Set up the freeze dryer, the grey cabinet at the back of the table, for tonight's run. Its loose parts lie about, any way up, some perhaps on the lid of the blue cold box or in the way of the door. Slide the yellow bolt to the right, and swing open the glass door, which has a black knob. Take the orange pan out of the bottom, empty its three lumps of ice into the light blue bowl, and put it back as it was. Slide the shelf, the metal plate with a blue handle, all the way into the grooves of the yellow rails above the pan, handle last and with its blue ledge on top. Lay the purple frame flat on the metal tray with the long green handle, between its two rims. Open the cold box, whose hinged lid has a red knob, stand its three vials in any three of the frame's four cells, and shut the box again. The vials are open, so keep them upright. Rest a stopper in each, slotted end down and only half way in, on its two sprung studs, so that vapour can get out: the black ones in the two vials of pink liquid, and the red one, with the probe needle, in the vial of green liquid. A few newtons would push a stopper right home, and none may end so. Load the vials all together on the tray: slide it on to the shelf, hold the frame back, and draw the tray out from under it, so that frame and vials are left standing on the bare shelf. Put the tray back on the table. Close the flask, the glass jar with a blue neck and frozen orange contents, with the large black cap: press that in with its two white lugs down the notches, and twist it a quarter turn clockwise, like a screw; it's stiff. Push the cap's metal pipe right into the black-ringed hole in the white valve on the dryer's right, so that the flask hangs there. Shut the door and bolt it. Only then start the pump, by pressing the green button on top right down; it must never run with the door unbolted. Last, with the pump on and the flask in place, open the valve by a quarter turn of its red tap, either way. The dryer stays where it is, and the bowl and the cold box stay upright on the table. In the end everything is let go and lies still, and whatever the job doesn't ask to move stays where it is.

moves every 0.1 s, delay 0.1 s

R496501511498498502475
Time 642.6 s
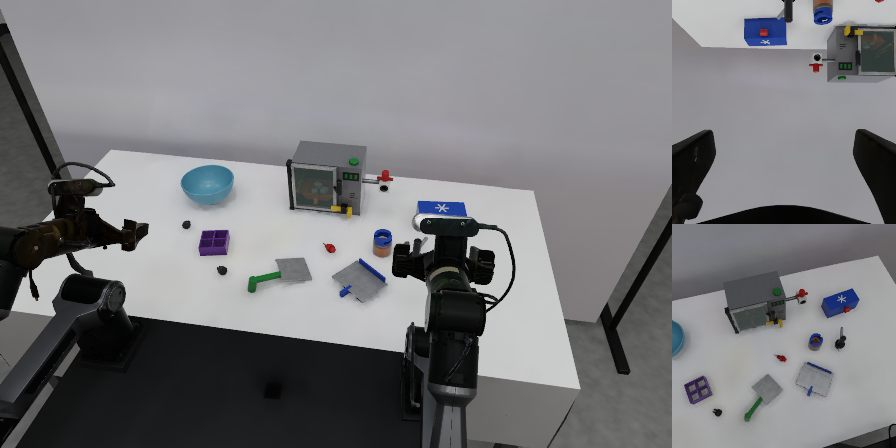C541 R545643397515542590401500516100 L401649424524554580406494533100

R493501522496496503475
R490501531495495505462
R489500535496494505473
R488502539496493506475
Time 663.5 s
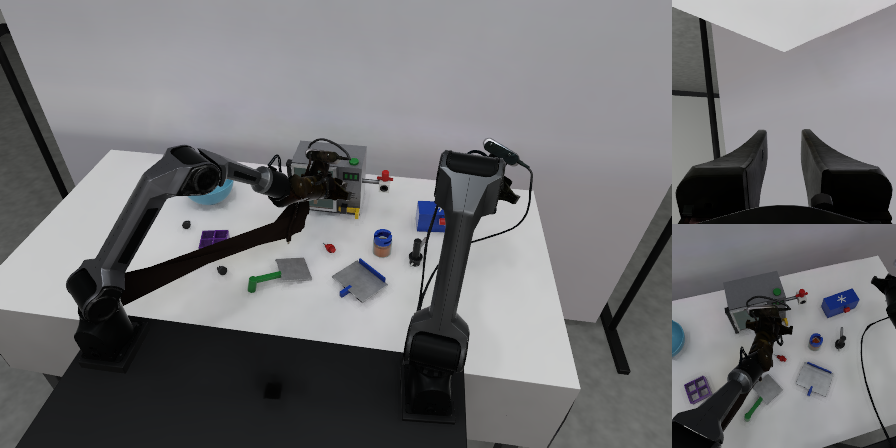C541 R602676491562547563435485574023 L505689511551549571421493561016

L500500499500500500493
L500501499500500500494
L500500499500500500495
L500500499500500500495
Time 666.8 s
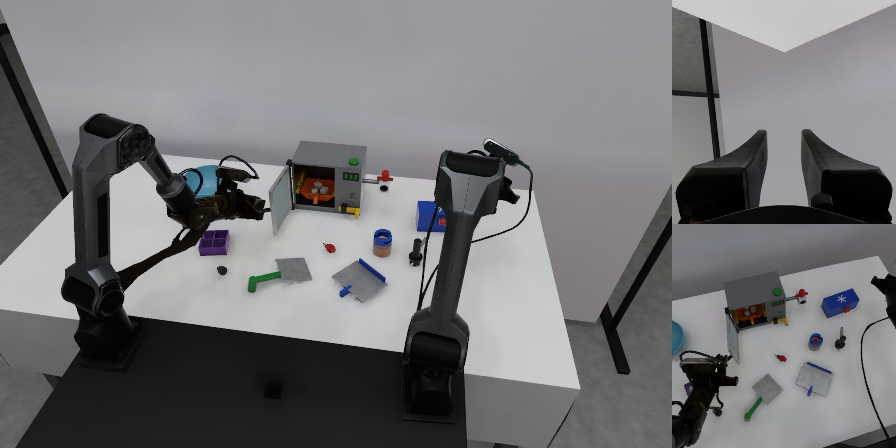C541 R602676491562547563435485574023 L451689493552548571422493562015

L473501524
L481501518
L484501518
L486501519
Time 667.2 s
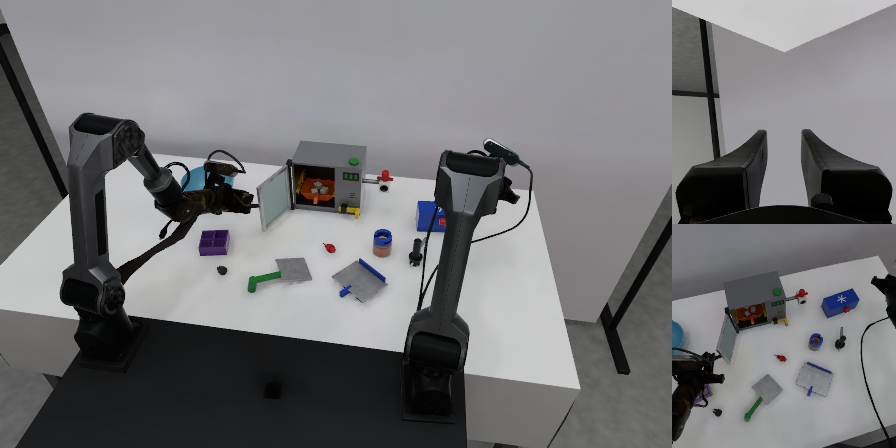C541 R602676491562547563435485574023 L445689498553548570423493563015

L485501520
L488501517
L491501515
L492501514
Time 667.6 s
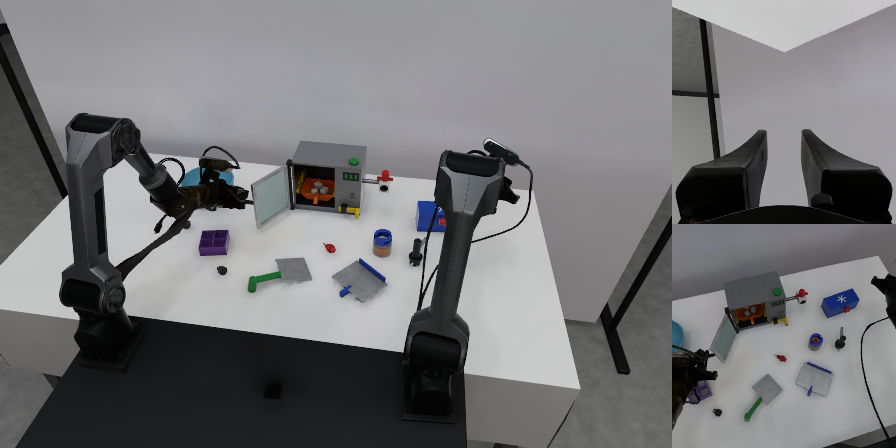C541 R602676491562547563435485574023 L441689502552548570422493563015

L493501514
L494501513
L494501513
L494501513
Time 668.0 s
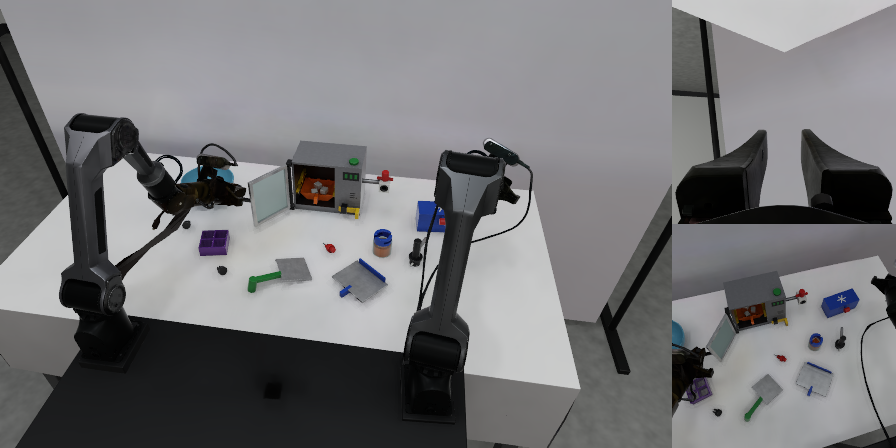C541 R602676491562547563435485574023 L440689505552548570422493562015

L496501511
L497501508
L498501506
L498501505
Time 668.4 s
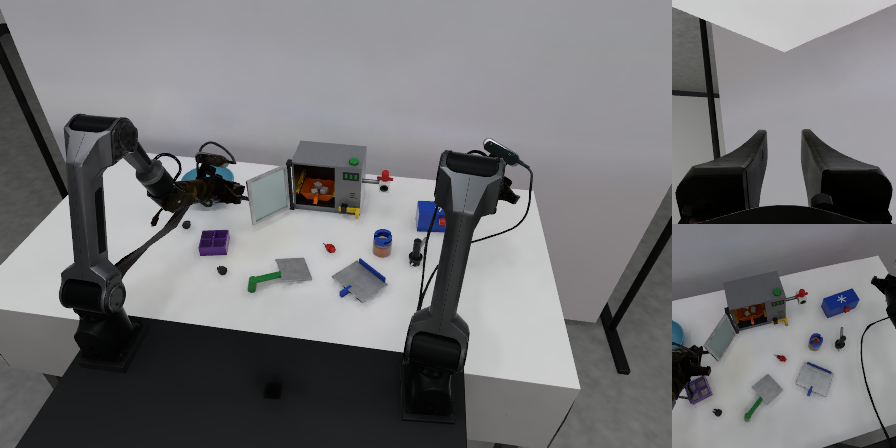C541 R602676491562547563435485574023 L439689507552548570422493562015

L498501505
L498501505
L498501504
L499501503
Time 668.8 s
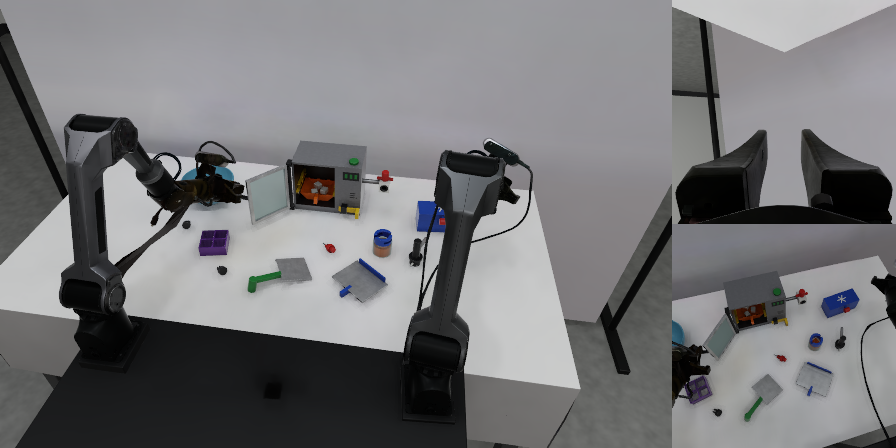C541 R602676491562547563435485574023 L438689508552548571422493562015

hold
hold
hold
hold
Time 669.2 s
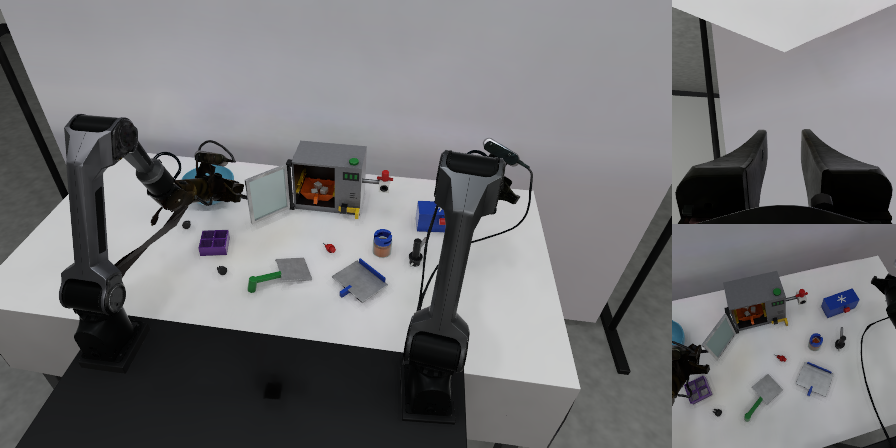C541 R602676491562547563435485574023 L438689508551548571421493561015

L500501499500500500519
L500501499500500500519
L500500499500500501512
L500498500
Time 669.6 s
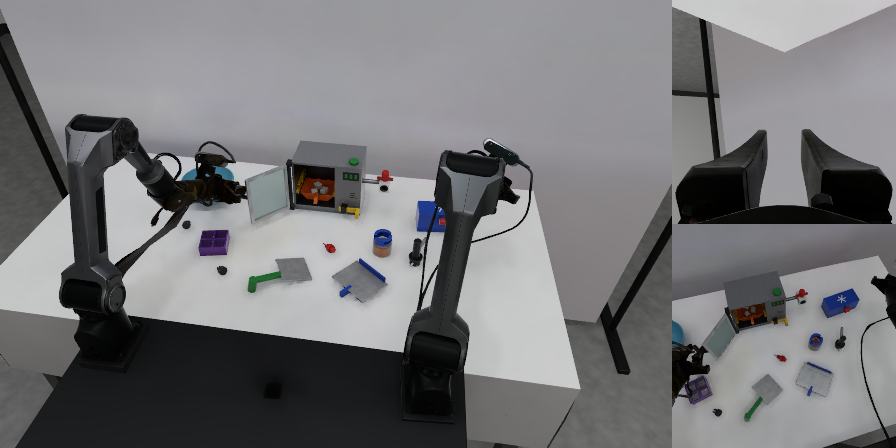C541 R602676491562547563435485574023 L438690508551549571421494561033

hold
L501498500
L501497500
L501497500
L500498500
L500498500
